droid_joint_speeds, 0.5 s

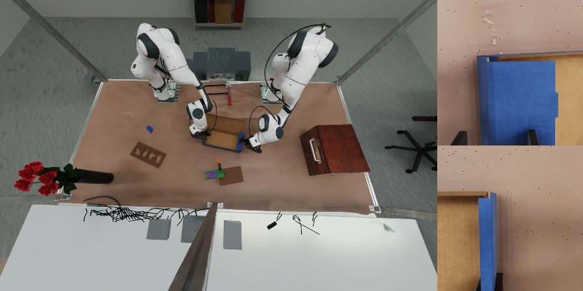R joints 72 36 -27 -116 27 146 40, 429 -108 27, 2 0 -100, -22 -97 0, 10. L joints -10 28 -14 -121 -38 144 23, 506 217 68, -10 -46 -88, -19 -86 47, 53. Camera 854 35 1063, -31 -2 -95, -2 100 -1

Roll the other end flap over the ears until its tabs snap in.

[0.00, 0.00, 0.00, 0.00, 0.00, 0.00, 0.00, 1.00, -0.31, 0.02, 0.13, 0.05, 0.33, 0.07, -0.48, 0.59]
